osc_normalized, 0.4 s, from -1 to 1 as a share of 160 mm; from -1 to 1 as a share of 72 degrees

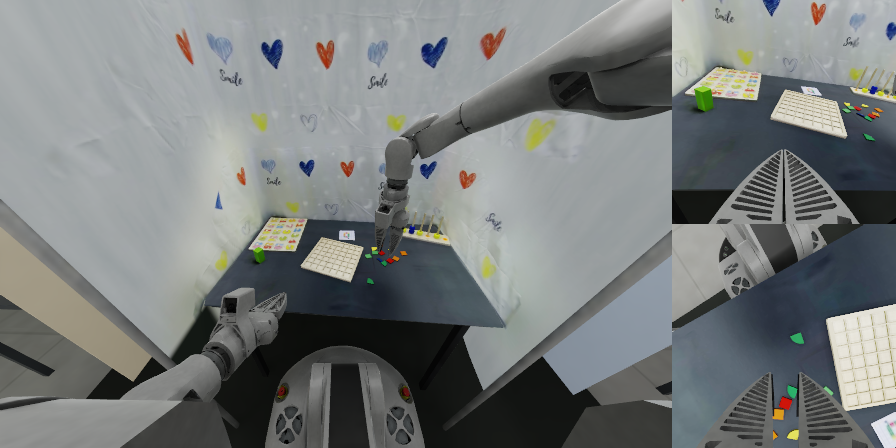R 395 -146 144, 0 -1 -100, 54 84 -1, 30. L 236 186 98, 86 -20 -46, -14 -98 16, 0. Base. Camera -115 25 582, 84 1 -54, 0 -100 0

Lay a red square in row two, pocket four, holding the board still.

[0.000, 0.000, 0.000, 0.000, 0.000, 0.000, 0.48, 0.000, 0.000, 0.000, 0.000, 0.000, 0.000, 1.00, 0.120, 0.024, 0.000]
